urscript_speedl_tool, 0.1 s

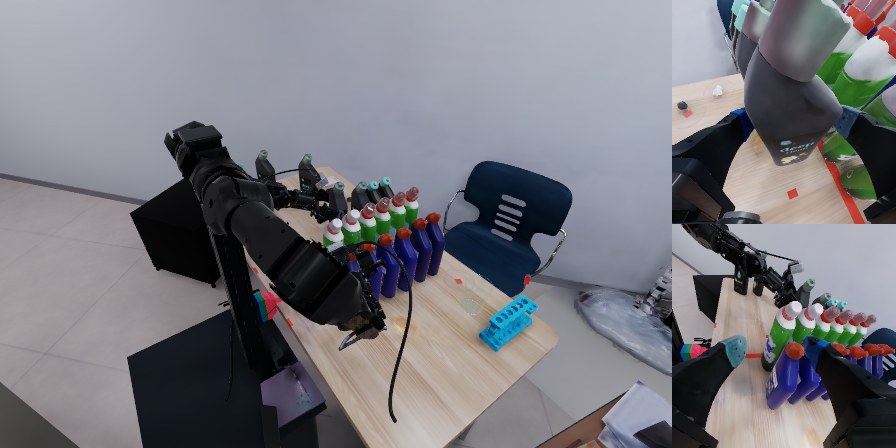R 3 507 556, -24 11 96, 90 -33 27, 57. L 9 598 876, 91 36 21, 24 -3 -97, 76. Camera 784, 0 60 80, 100 0 0

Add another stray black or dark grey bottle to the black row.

speedl(in_tool([0.000, 0.000, 0.000, 0.00, 0.00, 0.00]), a=5) # right
rq_move(97) # right
speedl(in_tool([-0.014, -0.032, 0.068, 0.23, -0.02, -0.08]), a=5) # left
rq_move(157) # left
